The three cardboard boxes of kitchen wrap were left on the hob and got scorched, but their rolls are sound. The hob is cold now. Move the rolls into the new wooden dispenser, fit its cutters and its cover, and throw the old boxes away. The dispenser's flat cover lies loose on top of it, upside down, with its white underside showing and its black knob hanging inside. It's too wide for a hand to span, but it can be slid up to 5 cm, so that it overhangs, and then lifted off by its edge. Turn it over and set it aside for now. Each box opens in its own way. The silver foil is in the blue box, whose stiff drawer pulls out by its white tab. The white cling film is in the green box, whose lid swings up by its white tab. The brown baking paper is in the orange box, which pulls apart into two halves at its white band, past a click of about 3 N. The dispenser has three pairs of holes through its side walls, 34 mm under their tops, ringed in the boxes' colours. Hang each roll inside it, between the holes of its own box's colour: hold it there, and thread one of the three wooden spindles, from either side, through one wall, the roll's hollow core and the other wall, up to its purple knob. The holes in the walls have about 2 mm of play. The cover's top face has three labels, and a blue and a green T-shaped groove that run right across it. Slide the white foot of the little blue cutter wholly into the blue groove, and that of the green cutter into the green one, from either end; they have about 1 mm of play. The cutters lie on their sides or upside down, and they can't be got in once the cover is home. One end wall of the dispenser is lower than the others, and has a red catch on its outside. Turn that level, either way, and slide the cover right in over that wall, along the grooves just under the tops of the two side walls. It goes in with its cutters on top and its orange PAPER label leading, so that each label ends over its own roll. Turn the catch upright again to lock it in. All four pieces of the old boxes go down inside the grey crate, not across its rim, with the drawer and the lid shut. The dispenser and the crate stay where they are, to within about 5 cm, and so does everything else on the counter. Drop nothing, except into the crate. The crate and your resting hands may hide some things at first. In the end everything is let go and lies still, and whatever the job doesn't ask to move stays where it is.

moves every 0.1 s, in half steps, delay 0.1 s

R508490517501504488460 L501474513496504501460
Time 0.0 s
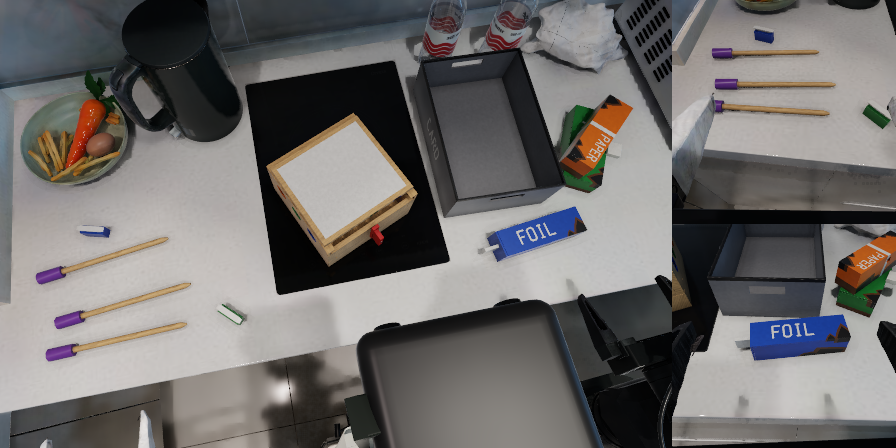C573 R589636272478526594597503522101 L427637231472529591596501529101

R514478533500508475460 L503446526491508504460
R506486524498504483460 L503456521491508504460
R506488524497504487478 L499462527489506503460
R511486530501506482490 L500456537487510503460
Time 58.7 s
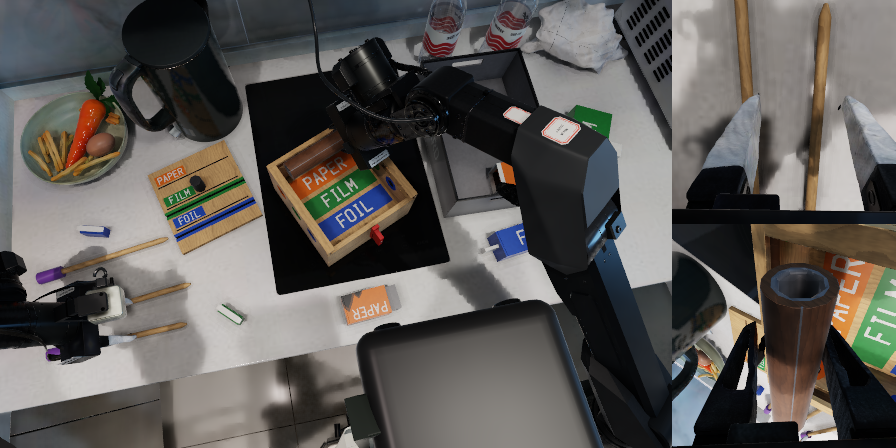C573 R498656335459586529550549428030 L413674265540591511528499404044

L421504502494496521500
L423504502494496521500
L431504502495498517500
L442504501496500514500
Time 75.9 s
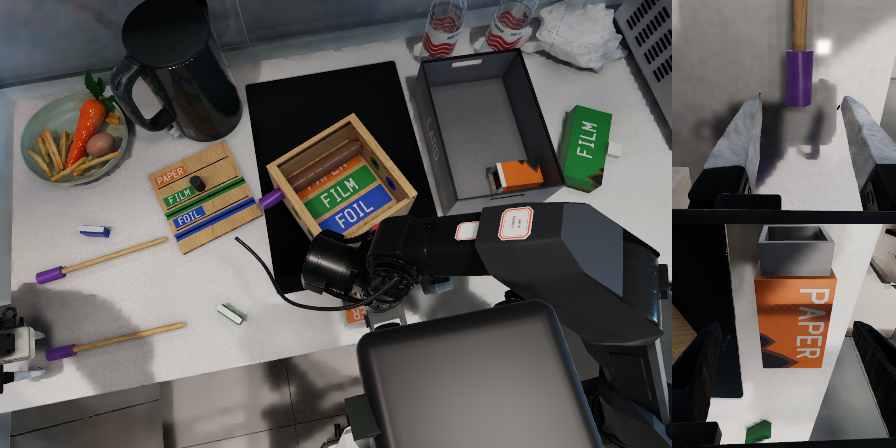C573 R512671272500600500526500403072 L383675252531595508523500403043

L497500497
L497498497
hold
hold
hold
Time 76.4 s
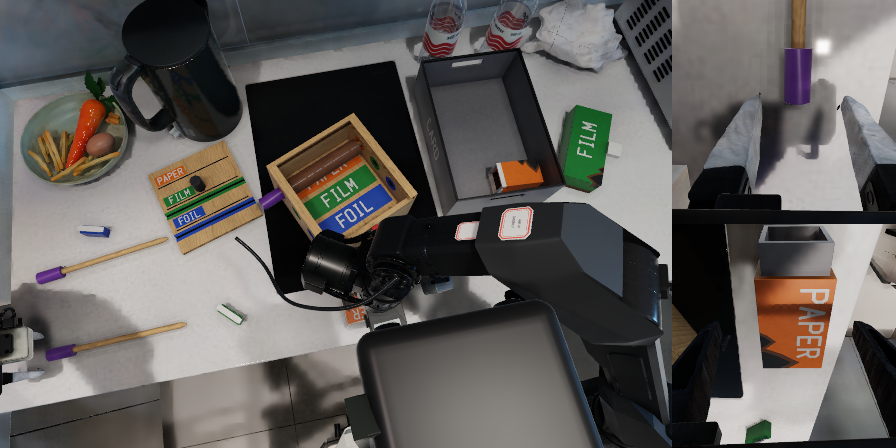C573 R512671272500600500526500403072 L382675251531595508523500403043

hold
R500516500
R500534500
R502528499
R505528497
R502526501
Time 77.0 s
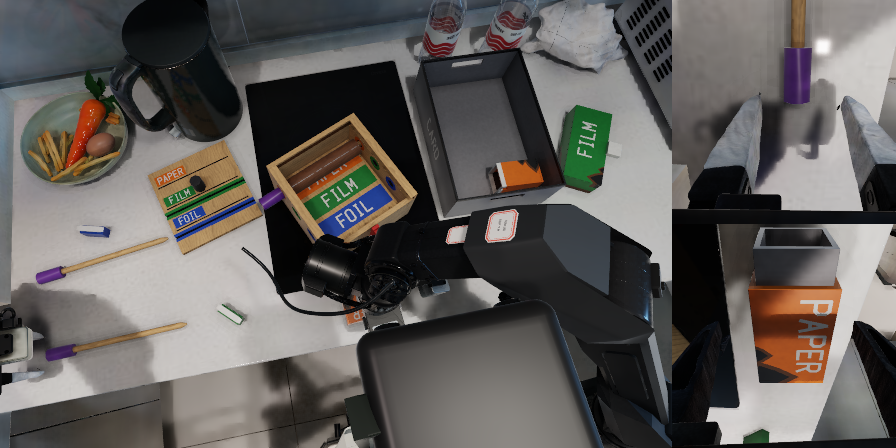C573 R512675271499600500526501404072 L382675251531595508523500403043

R502526501
R504524499
R502520499
R502518501
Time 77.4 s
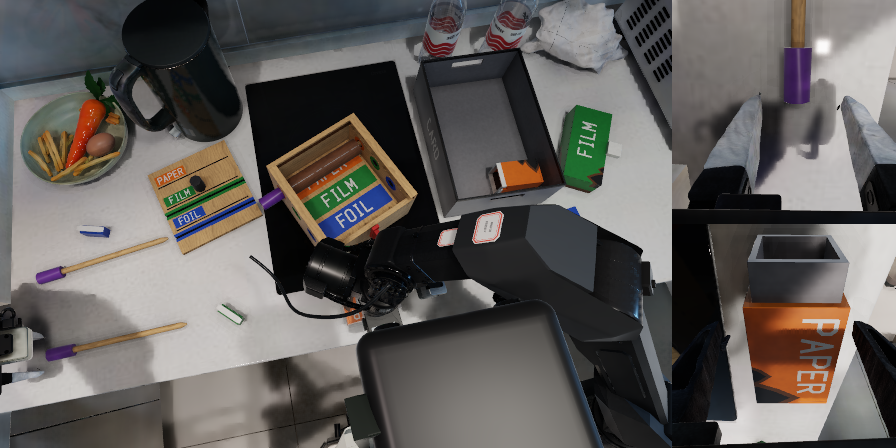C573 R512679271499600500526501403072 L382675251531595508523500403043

R502518501
R502518501
R502516501
R502510501498500499460
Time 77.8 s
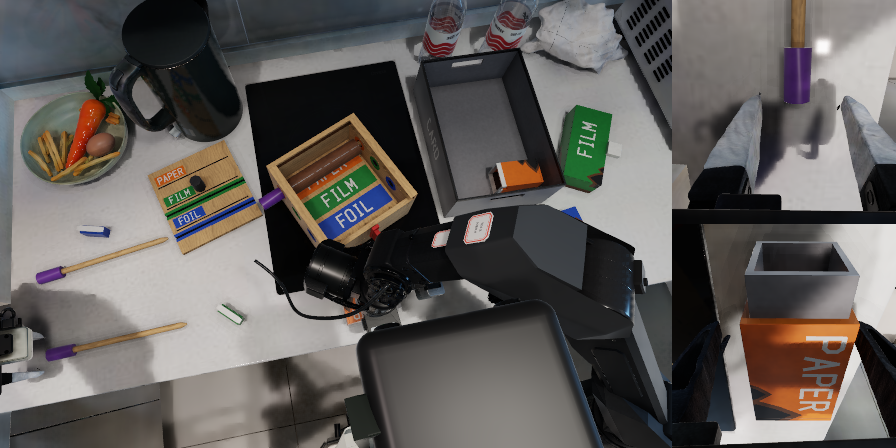C573 R512682272499600501526501403072 L382675251531595508523500403043

R502504499498500499460
R500502500498500499460
R500502500498500499460
R501502498498500499460
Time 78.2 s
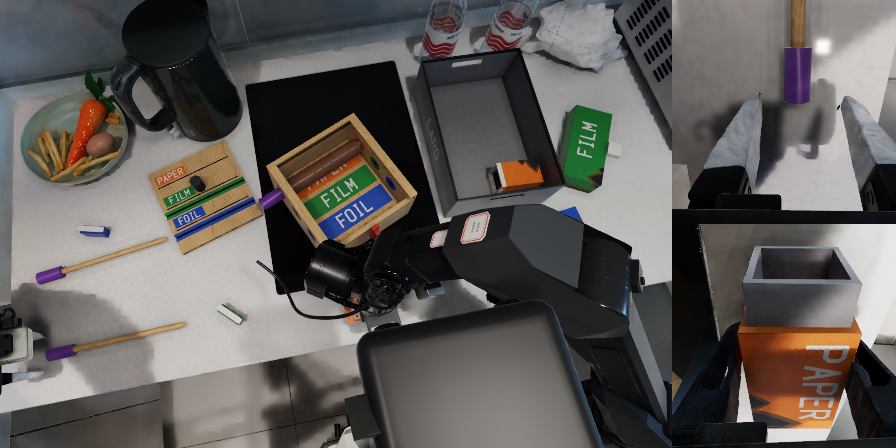C573 R512683272499600500527501404046 L382675251531595508523500403043

R502502499498500499460
hold
hold
hold
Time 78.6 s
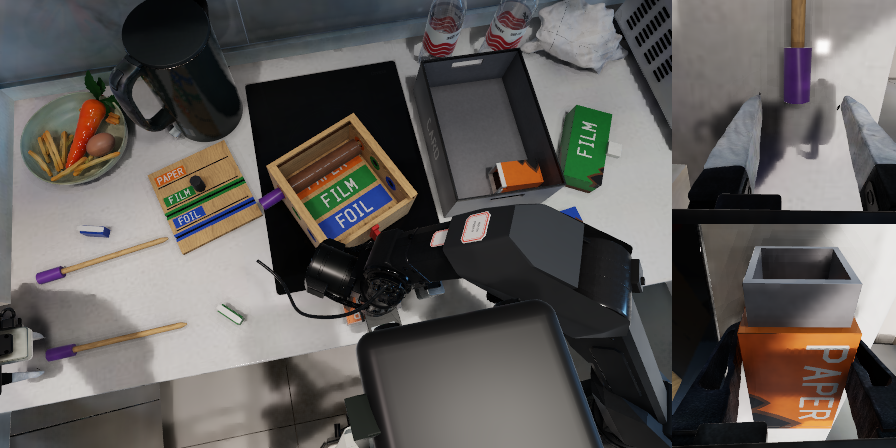C573 R512683272499600500527500404046 L382675251531595508523500403043

hold
R503474503500498500490
R505448505501496498490
R516424525502482501490
R523410547502470507490
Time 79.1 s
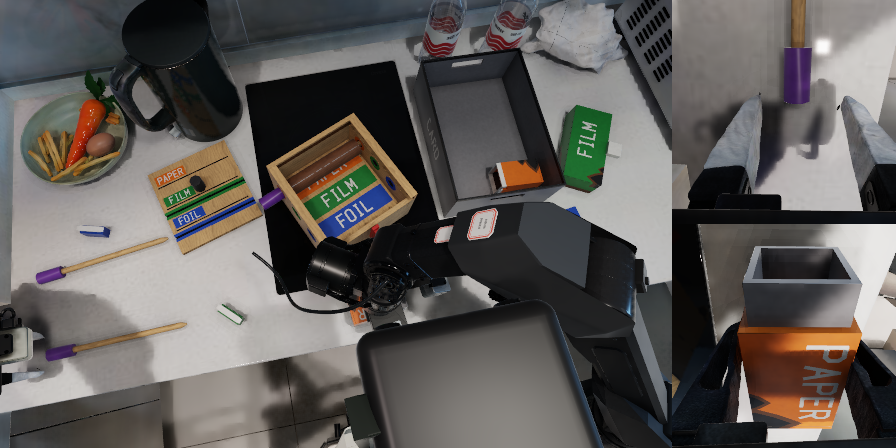C573 R515677272503600498534497406046 L382675251531595508523500403043

R534414559502470507490
R539422562503470505490
R540426558503468503490
R540426558503468503490
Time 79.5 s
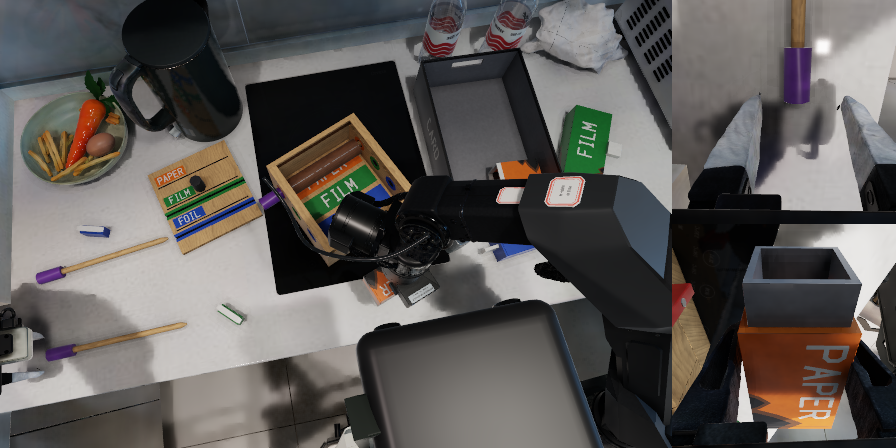C573 R523663283502600498557497418046 L382675251531595508523500403043

R538428558503468505490
R540432560503468505490
R540442560503468505490
R540452558503468503490
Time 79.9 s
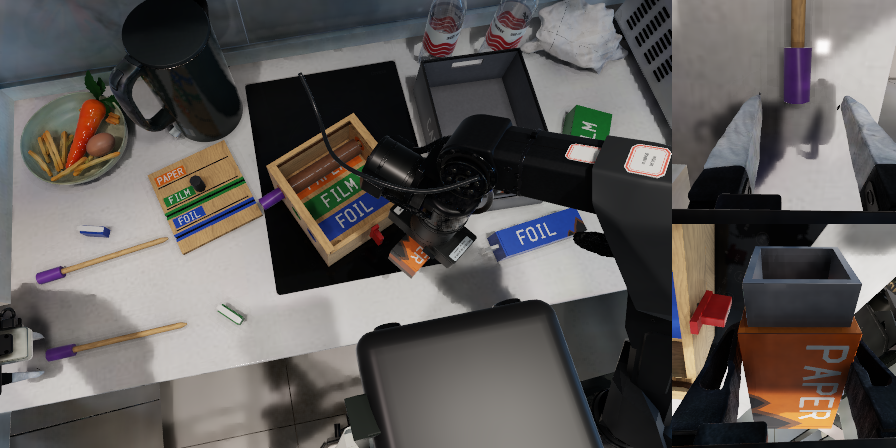C573 R531651293501600498577498437046 L382675251531595508523500403043

R525470538503484503490
R526480536503484503490
R534482544503470503490
R545486557504468501490
